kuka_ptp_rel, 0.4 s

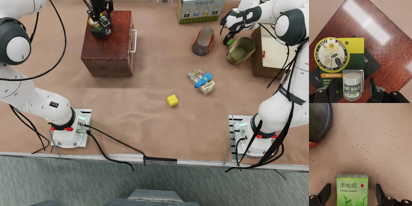R joints 6 35 1 -110 -1 145 -41, 616 -450 12, 0 0 -100, 75 -66 0, 81. L joints -14 0 -6 -118 -2 115 -62, 507 332 286, 0 0 -100, 68 -74 0, 61. Camera -248 27 1080, 34 2 -94, 4 -100 0

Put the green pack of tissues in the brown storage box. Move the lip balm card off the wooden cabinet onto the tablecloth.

R: PTP_REL {A1 0.00, A2 -0.23, A3 0.07, A4 -0.24, A5 -0.06, A6 0.03, A7 0.02}
R: GRIP(11.4)
L: PTP_REL {A1 0.03, A2 -0.19, A3 0.03, A4 -0.36, A5 -0.06, A6 0.17, A7 0.06}
L: GRIP(0.0)
